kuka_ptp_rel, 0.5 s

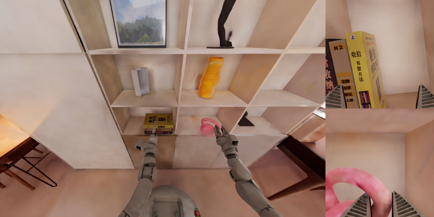R joints -72 -24 0 -83 26 29 -5, 570 -431 154, 99 -15 0, -15 -99 0, 35. L joints 73 6 27 -102 -80 -26 0, 559 98 151, 99 -3 -12, 12 -16 98, 119. Base. Camera 52 25 717, 81 1 -59, 0 -100 0

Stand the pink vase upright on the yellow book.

R: PTP_REL {A1 -2.58, A2 0.47, A3 -1.07, A4 -4.16, A5 -1.67, A6 -0.90, A7 -1.74}
R: GRIP(0.0)
L: PTP_REL {A1 0.82, A2 2.79, A3 -0.48, A4 0.50, A5 2.44, A6 0.00, A7 -1.63}
L: GRIP(120.0)
